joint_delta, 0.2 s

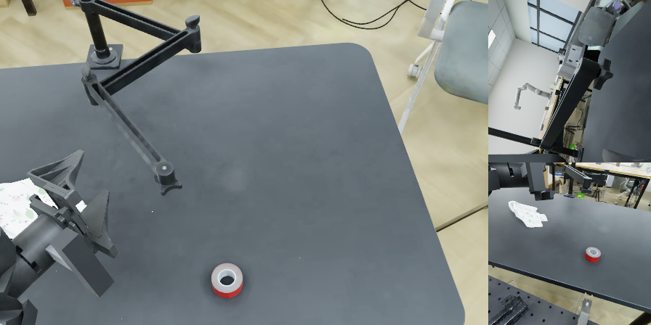R joints 4 90 36 50 40 70, 447 -46 206, 81 -59 -5, -26 -28 -92, 74. Camera 55 -266 804, 57 0 -82, -1 -100 0

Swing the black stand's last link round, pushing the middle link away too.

R497610547580626671500
